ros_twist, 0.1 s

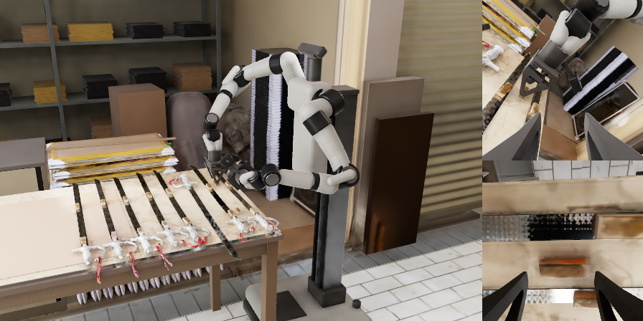R 356 -169 25, 0 0 -100, 2 100 0, 59. L 346 55 153, -2 -100 0, -76 1 65, 38. Camera 934 1689 819, -33 -88 -34, -94 35 0

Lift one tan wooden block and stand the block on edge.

right_twist: {linear: {x: 0.003, y: -0.001, z: -0.037}, angular: {x: 0.00, y: 0.00, z: 0.00}}
right_gripper: {position: 0.061}
left_twist: {linear: {x: 0.000, y: 0.000, z: 0.000}, angular: {x: 0.00, y: 0.00, z: 0.00}}
left_gripper: {position: 0.037}
